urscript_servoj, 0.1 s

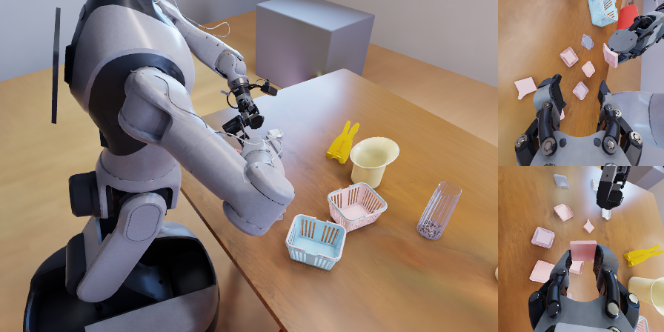R joints -21 -31 -12 -118 -67 -11 6, 310 -13 178, 21 82 -54, 90 6 44, 38. L joints 24 -31 1 -96 -9 -29 -29, 357 113 179, 4 -83 -56, -66 -44 61, 57. Camera -40 -909 918, 26 71 -65, 94 -35 0
servoj([-0.3658, -0.5460, -0.2026, -2.0639, -1.1759, -0.1862, 0.1134]) # right
rq_move(174) # right
servoj([0.4120, -0.5341, 0.0192, -1.6777, -0.1573, -0.5030, -0.5024]) # left
rq_move(135) # left

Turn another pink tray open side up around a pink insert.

servoj([-0.3809, -0.5785, -0.1833, -2.1120, -1.0833, -0.1845, 0.3384]) # right
rq_move(198) # right
servoj([0.3733, -0.5709, 0.0358, -1.6920, -0.1318, -0.3537, -0.5852]) # left
rq_move(133) # left
